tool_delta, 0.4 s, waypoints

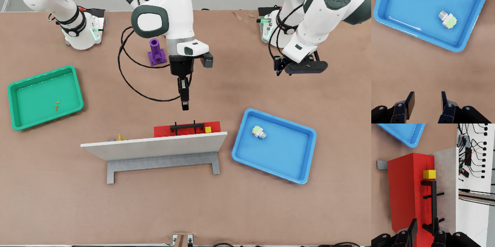R -13 750 332, 7 72 -69, 7 -69 -72, 29. L 372 797 489, 0 100 0, -100 0 -1, 45. Camera 1043, -1 94 33, 100 1 0

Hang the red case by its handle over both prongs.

R497506496498499501501 L500500500500500500499
